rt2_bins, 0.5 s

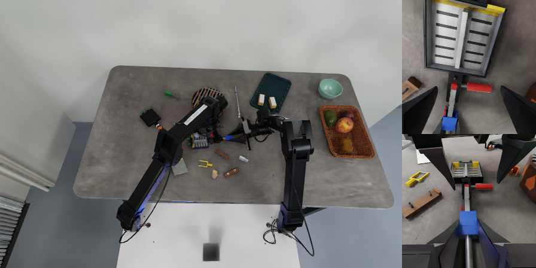R 399 -112 13, -10 88 -46, 99 10 -1, 24. L 409 -20 26, 3 -8 -100, 95 30 0, 86. Camera -126 47 979, 49 -1 -87, 1 -100 2

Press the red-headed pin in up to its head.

0 128 128 128 129 128 128 255 128 128 123 128 128 129 0
